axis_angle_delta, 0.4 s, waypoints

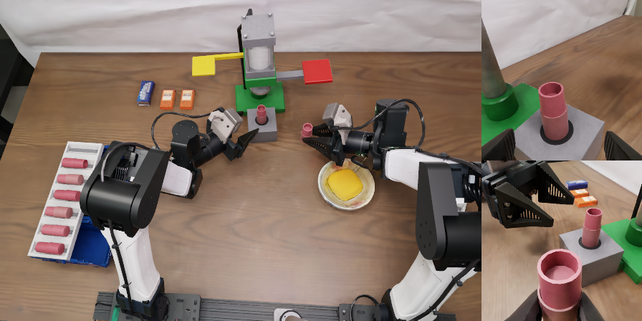R 398 -87 125, 31 90 -29, 94 -33 -2, 25. L 438 66 110, 67 -72 -17, -74 -67 -6, 58. Camera -6 -4 856, 41 10 -90, 6 -100 -8

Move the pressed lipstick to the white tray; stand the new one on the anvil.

right position: 0.9 -0.3 -0.3; rotation: -0.07 -0.98 0.18 1.3; gripper: 1.9
left position: 0.4 0.6 -1.5; rotation: -0.23 0.80 0.55 4.6; gripper: 5.8
